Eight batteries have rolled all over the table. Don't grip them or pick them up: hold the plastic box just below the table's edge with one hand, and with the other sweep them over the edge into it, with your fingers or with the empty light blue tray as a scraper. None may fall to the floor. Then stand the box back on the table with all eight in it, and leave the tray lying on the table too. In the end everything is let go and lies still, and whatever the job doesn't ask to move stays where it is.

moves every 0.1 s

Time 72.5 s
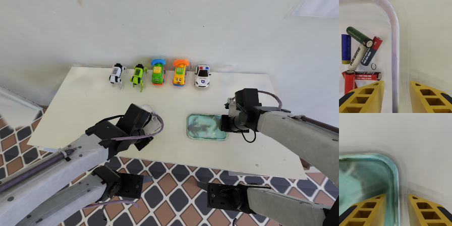C564 R564641302503596528600500492025 L471636296511592537560523423031

R501497501 L509506490494502494500
R501489500 L508499488494501494500
R500481499 L508491486494501494500
R500460497 L507470483494501494500
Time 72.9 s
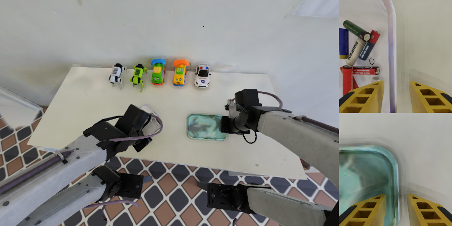C564 R564640299502597523600499492025 L469634293509594534560522423031

R500440502505500499500 L510451485496501493500
R500430510509500499500 L513444490499501491500
R500432512510500499500 L514448490499501491500
R499449508508500499500 L512465489497500492500
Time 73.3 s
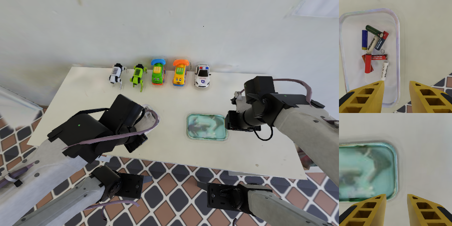C564 R564625298502597523600499492025 L469619291510593535559523423031

R499461507507500499500 L512476490496500492500
R499474506506500499500 L512489491496500493500
R500480506506501499500 L512495492495500493500
R500483506506501499500 L511498492495500493500
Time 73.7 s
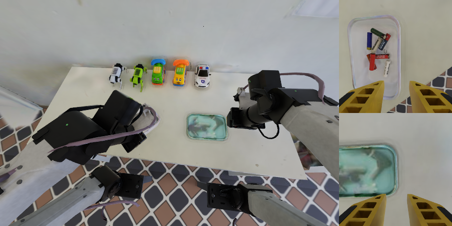C564 R564620298503597525600499492025 L469613291510593536559523423031

R500483506505501499500 L511499492495500493500
R500483506506501499500 L511499492495500493500
R500483506506501499500 L511499492495500493500
R500484506506501499500 L511499492495500494500
